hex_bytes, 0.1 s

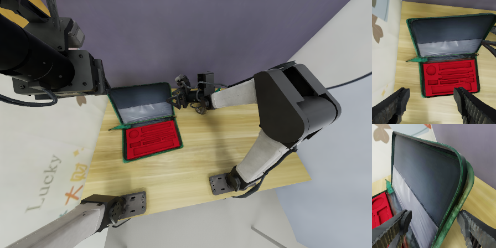R -36 406 365, -91 35 22, 32 25 91, 53. L -205 201 188, -10 89 45, 98 1 19, 50. Camera 518, 8 88 47, 100 -9 0

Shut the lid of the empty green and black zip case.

7FE8117F97F48008095A480080080080080080061A
